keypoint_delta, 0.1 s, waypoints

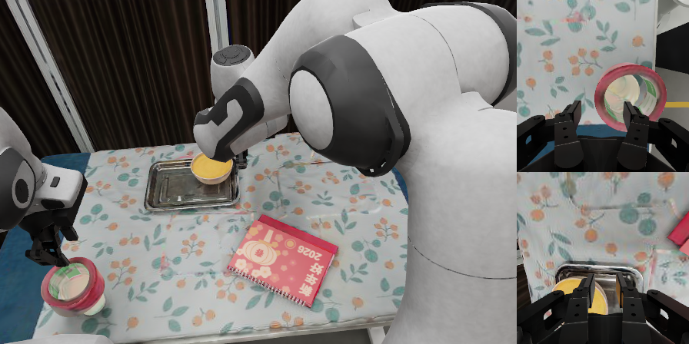R -63 671 699, -1 98 20, 8 20 -98, 25. L -388 620 412, 0 100 2, 2 2 -100, 48. Camera 804, -2 72 70, 100 3 0

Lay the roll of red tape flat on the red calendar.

R591477464501503493502500483 L495506505500499499500502490
